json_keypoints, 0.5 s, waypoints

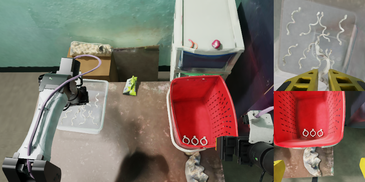R 278 -299 312, 49 -2 -87, -1 -100 1, 94. L 490 216 136, 24 2 -97, 14 -99 1, 12. Camera 153 -1 864, 46 -2 -89, -1 -100 1
{"right": {"points": [219.5, -296.8, 417.2, 278.7, -241.7, 311.7, 277.2, -356.1, 313.2]}, "left": {"points": [461.0, 213.4, 252.6, 492.0, 200.4, 136.3, 487.7, 231.8, 136.0]}}

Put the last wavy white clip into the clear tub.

{"right": {"points": [219.4, -296.7, 417.3, 278.6, -241.6, 311.8, 277.1, -356.0, 313.3]}, "left": {"points": [468.1, 256.0, 168.0, 496.5, 246.3, 51.1, 494.0, 272.3, 51.3]}}
